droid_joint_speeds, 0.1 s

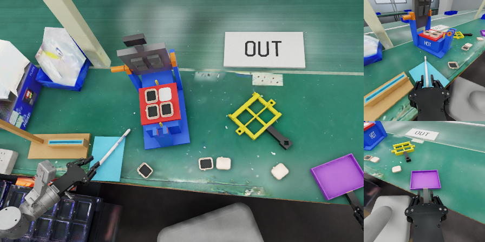R joints -82 2 46 -111 33 -13 44, 64 -447 55, 82 2 -58, 3 -100 0, 33. L joints 3 39 0 -84 -18 4 -61, 427 247 53, 50 -75 -43, -83 -55 0, 24. Camera 142 -60 857, 37 0 -93, -31 -94 -12

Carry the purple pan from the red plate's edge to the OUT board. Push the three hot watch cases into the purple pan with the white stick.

[0.27, 0.00, -0.05, 0.21, -0.21, -0.02, 0.02, 0.56, -0.08, -0.11, 0.11, 0.24, 0.08, -0.18, 0.01, 0.69]
